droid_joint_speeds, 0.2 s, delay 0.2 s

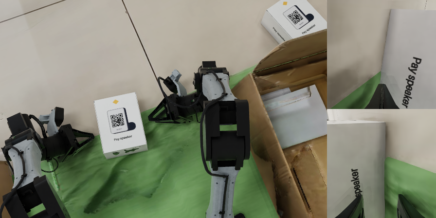R joints -26 129 80 -62 -62 -24, 368 -173 29, 23 87 -45, -11 -43 -90, 35. L joints 0 131 87 -48 57 0, 405 17 24, -2 -84 -54, 2 -54 84, 0. Camera 37 -24 1262, 27 -14 -95, -46 -89 0

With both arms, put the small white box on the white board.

[0.00, 0.00, -0.02, 0.02, -0.02, 0.00, 0.63, 0.00, 0.00, 0.01, -0.01, 0.00, 0.01, 1.00]
